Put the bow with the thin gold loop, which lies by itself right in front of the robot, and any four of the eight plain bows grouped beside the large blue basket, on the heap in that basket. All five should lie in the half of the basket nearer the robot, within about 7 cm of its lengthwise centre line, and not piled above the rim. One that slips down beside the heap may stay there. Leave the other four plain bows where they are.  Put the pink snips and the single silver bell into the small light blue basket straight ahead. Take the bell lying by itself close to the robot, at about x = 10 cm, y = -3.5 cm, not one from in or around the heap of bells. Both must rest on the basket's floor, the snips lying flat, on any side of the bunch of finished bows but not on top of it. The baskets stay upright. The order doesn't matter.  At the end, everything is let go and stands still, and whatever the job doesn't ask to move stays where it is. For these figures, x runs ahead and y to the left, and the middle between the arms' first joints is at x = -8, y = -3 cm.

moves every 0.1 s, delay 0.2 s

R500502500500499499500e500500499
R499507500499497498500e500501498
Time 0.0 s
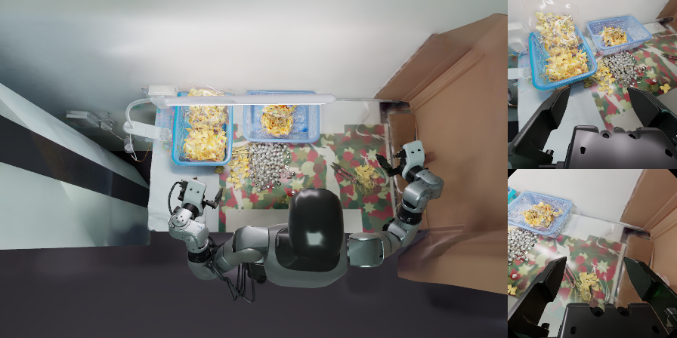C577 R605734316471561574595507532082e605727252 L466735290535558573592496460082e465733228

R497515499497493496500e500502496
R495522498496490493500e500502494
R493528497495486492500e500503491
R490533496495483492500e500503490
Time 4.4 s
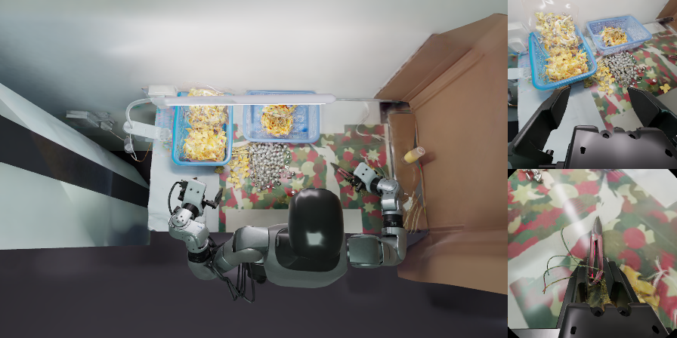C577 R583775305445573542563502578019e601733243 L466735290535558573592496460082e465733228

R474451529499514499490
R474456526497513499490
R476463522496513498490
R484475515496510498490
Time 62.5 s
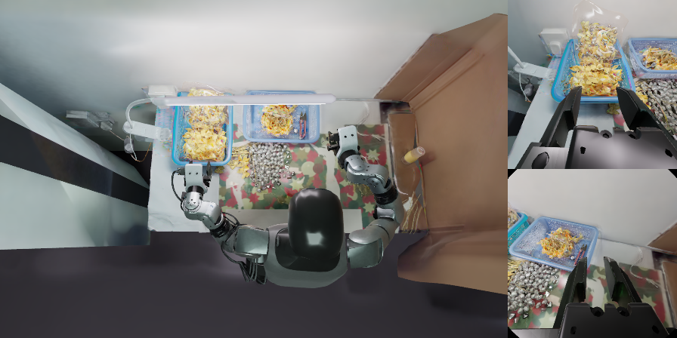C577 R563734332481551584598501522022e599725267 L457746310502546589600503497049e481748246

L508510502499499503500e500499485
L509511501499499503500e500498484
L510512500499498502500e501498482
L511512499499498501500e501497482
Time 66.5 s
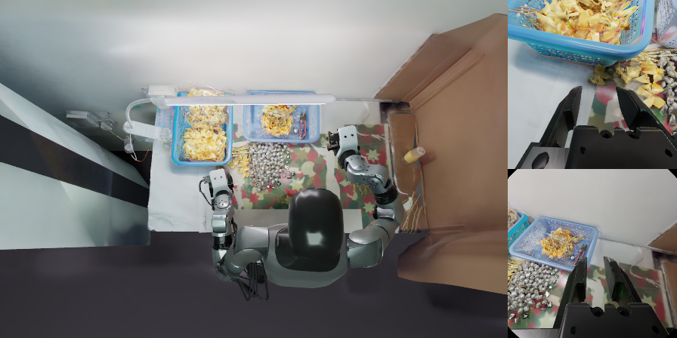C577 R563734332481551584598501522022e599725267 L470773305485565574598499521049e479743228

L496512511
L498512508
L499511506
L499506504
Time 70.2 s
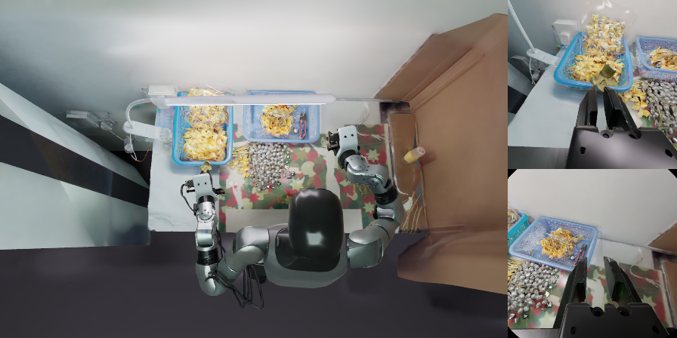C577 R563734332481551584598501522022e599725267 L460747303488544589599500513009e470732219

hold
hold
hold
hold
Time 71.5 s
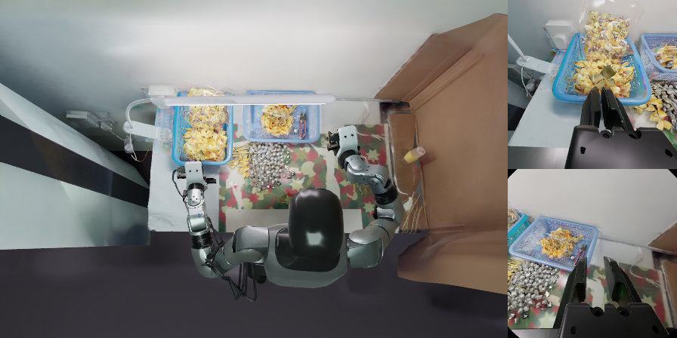C577 R563734332481551584598501522022e599725267 L453752314496547588600503503004e467737232

L477525511484502499500e494498535
L481520507485501499500e495496530
L486515503488501498500e497495523
L491510500491500499500e498497514
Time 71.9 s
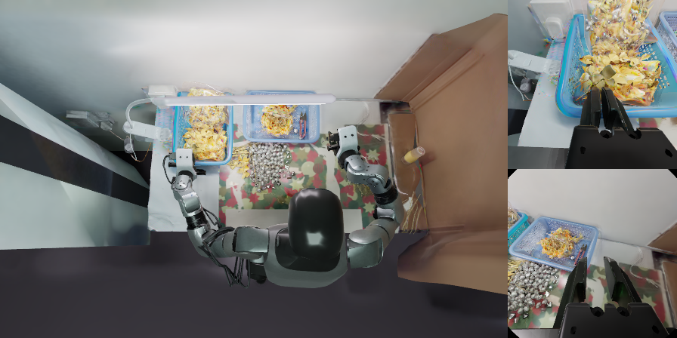C577 R563734332481551584598501522022e599725267 L445760322502561579600501496004e464737246

L495505499495500500500e499498507
L497502500
L498499501
L499498502
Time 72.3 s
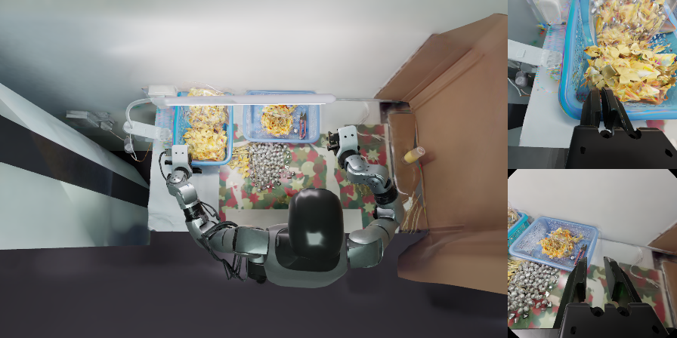C577 R563734332481551584598501522022e599725267 L443763321504567574600499496004e464736251

L499498501
L499498501
L500498501
L500498501
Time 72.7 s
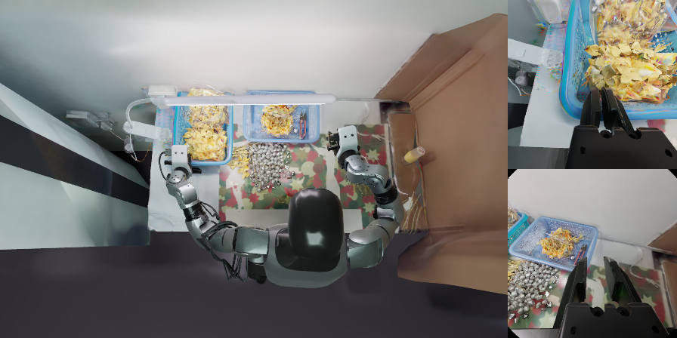C577 R563734332481551584598501522022e599725267 L442763321504567574600499496004e463736251

hold
hold
hold
L500500501500500500517
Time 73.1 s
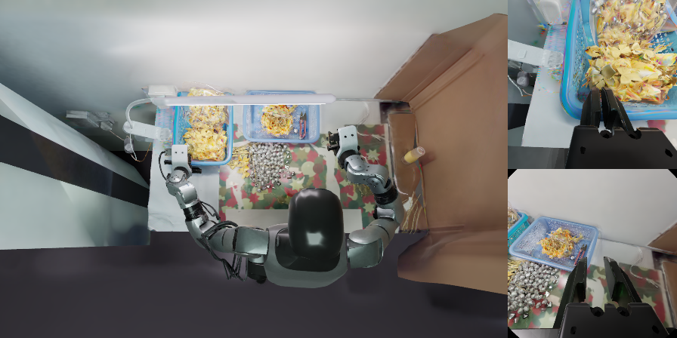C577 R563734332481551584598501522022e599725267 L442763322503567574600500496004e463736251

L500500500500500500517
L500500500500500500511
hold
hold
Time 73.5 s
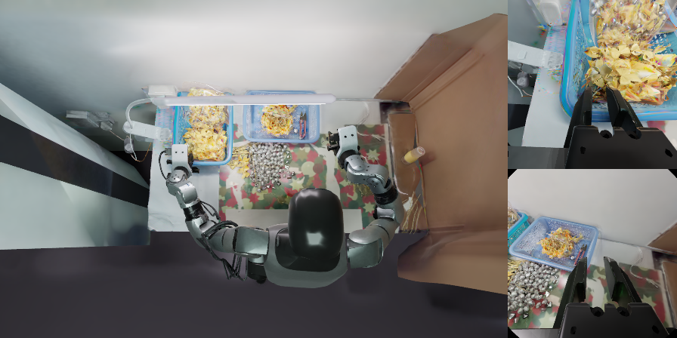C577 R563734332481551584598501522022e599725267 L443762322503567574600500495019e463736251

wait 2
L501492498500503500506
L502483496499507500506
L512470485499514500500
L522462475499519499500
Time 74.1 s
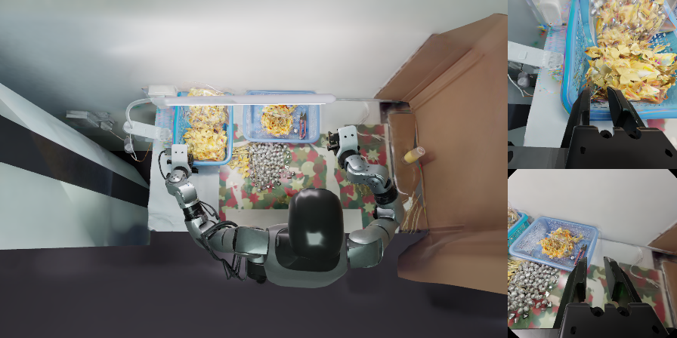C577 R563734332481551584598501522022e599725267 L442760321504568573600502492025e462734250

L529457469499522498500
L530454469500523498500
L524462475501518498500
L518470482502513498500
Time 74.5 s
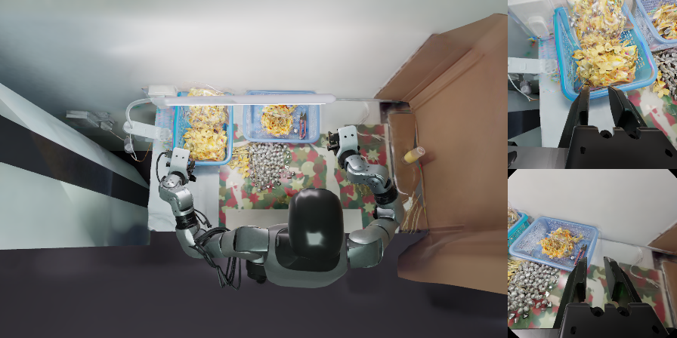C577 R563734332481551584598501522022e599725267 L449747310521571567595501468025e457727244

L510482491502507498500
L504491496501503498500
L501497499
hold
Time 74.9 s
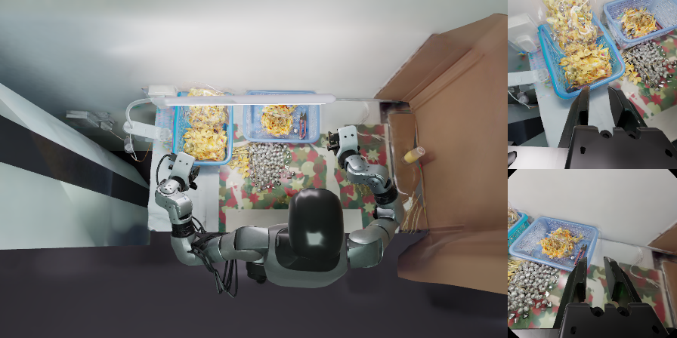C577 R563734332481551584598501522022e599725267 L454740306530570565590501457025e455723240

hold
hold
hold
hold
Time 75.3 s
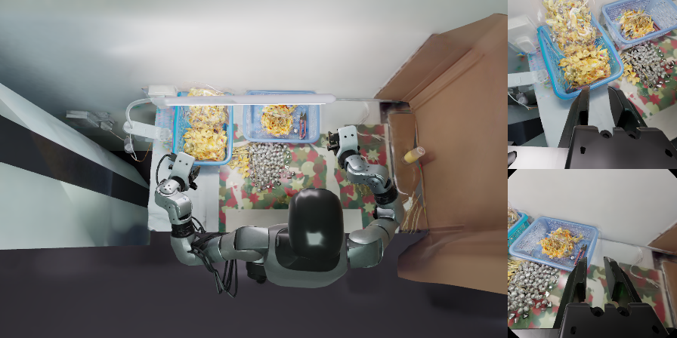C577 R563734332481551584598501522022e599725267 L454740306530570565590501457025e455723240

hold
hold
L502507499499500501500e502503499
L506525496496499502500e506511495
L516547492493498504500e512520490
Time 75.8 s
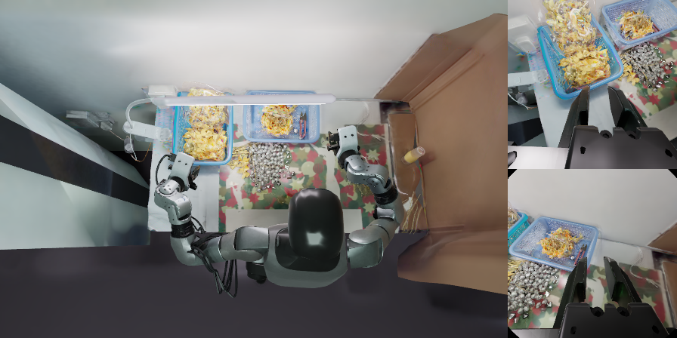C577 R563734332481551584598501522022e599725267 L454740306531570565590500457025e456724239

L527563487491499506500e519528485
L543566485492501506500e526531482
L556558485496503504500e531531482
L565542488501503502500e534528482
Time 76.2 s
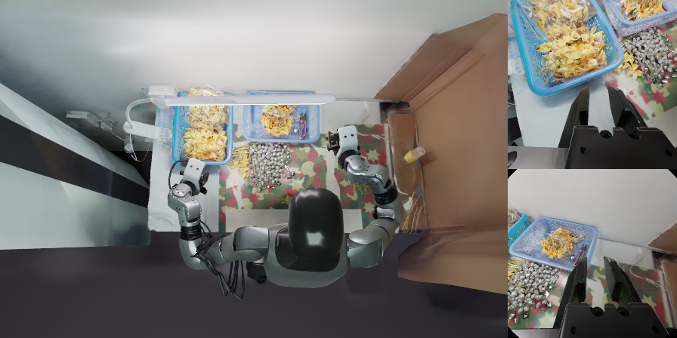C577 R563734332481551584598501522022e599725267 L463759302528575560591498459025e462732235

L564525493505503500500e534523484
L556510497507502499500e528516488
L538502499505502499500e519510493
L521499499503502500500e509504497
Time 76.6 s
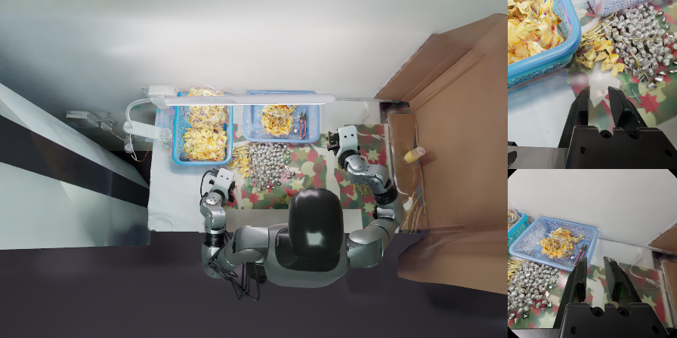C577 R563734332481551584598501522022e599725267 L484770299529573562591499458025e472740230

L508500499
L505500499
L504500500
L504500500
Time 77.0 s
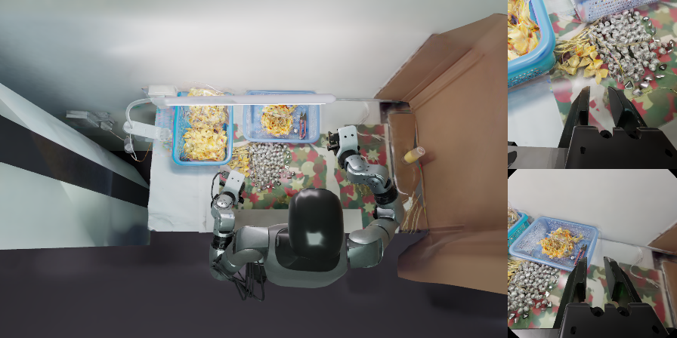C577 R563734332481551584598501522022e599725267 L488770299530572563590500457025e475742228

L504500500
L503499500
hold
hold
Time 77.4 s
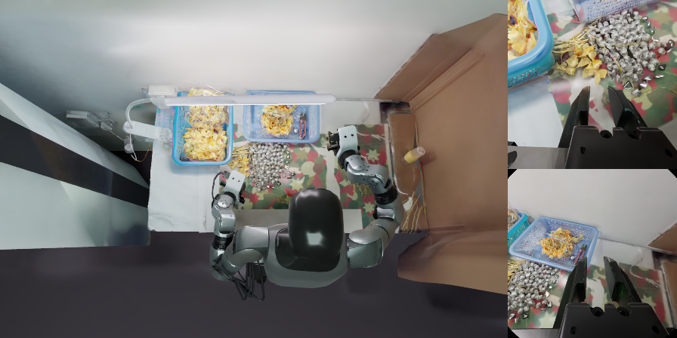C577 R563734332481551584598501522022e599725267 L489770299530572563590500457025e475742228

hold
hold
L501502502
L502504504
L503508507
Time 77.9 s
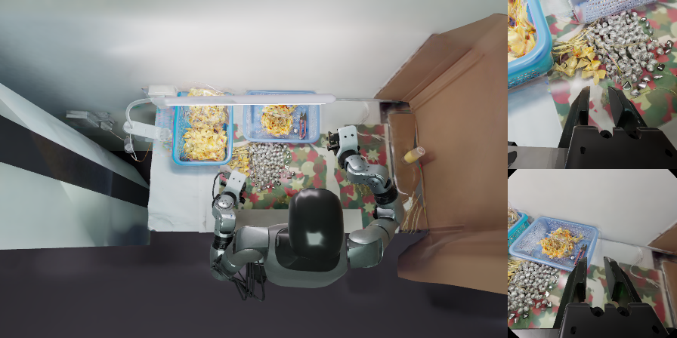C577 R563734332481551584598501522022e599725267 L489770299531572563590500456025e475742229

L504510510
L504510509
L503512507
L503514506
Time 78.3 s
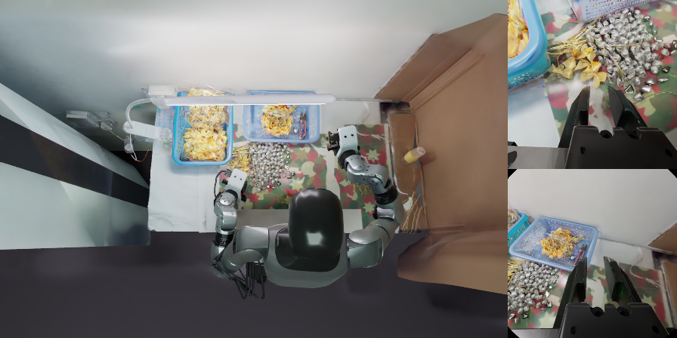C577 R563734332481551584598501522022e599725267 L490773301530572562590500457025e476743230

L502513505
L502510504
L501508502
L501505502
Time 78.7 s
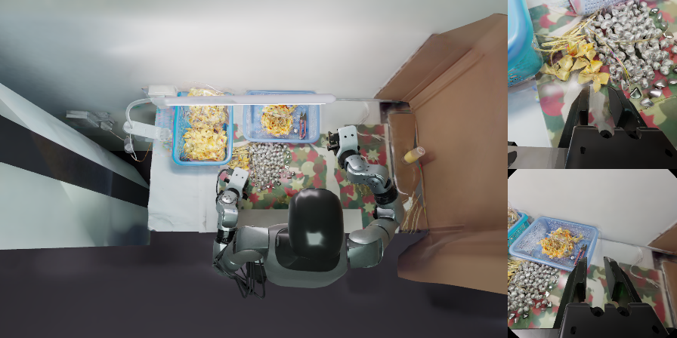C577 R563734332481551584598501522022e599725267 L491778303530572562590500457025e477744231

L500504500
L499503499499499500494
L499503498498499500494
L499503498498499500488
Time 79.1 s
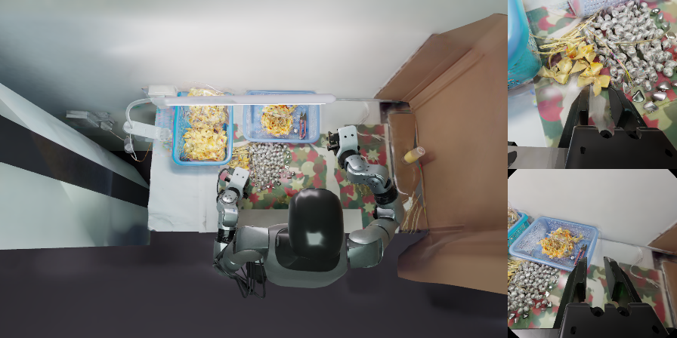C577 R563734332481551584598501522022e599725267 L492778304531571563590500456023e477744232

L498503498498499500489
L498503498499500500490
L499502499499500500494
L499502499499500500494
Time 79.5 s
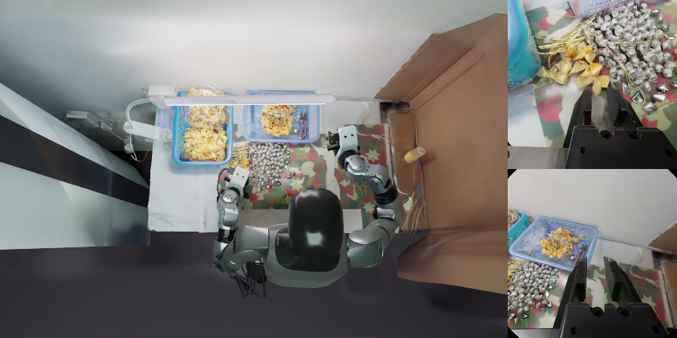C577 R563734332481551584598501522022e599725267 L492778304531571563590500456019e478744232

L499495499499499500494
L499488499499500500504
L498473495500497500500
L498460493503495499500
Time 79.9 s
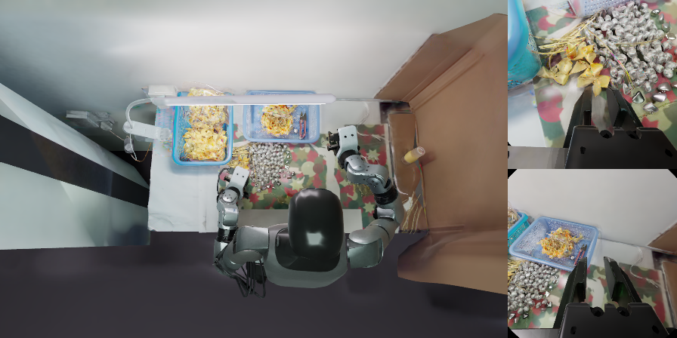C577 R563734332481551584598501522022e599725267 L491778303529573562591500458019e477744232

L497451497505489498500
L494449500505485498500
L491454507504485498500
L489459511503487497500
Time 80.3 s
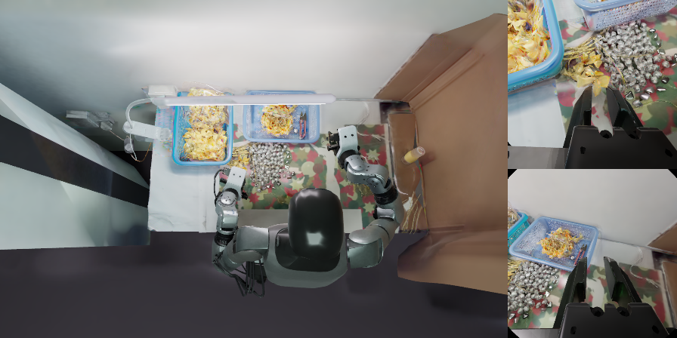C577 R563734332481551584598501522022e599725267 L488765303521571567595502468019e475744235

L489466513503489496500
L493472511503491494500
L498484506502494494500
L502491504502498495500e493493498
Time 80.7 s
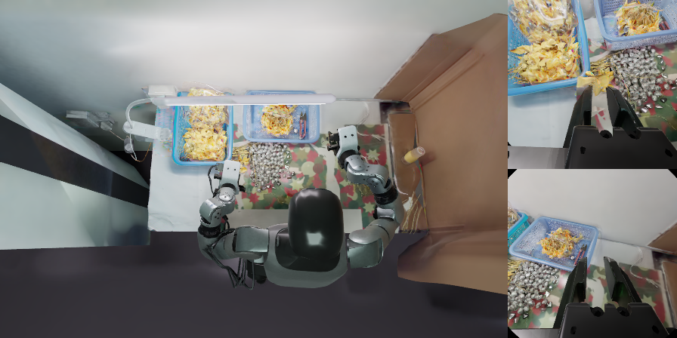C577 R563734332481551584598501522022e599725267 L482754306509569572598505483019e467740243

L503496502501500497500e496496498
L502496502
L502496503
L502496503
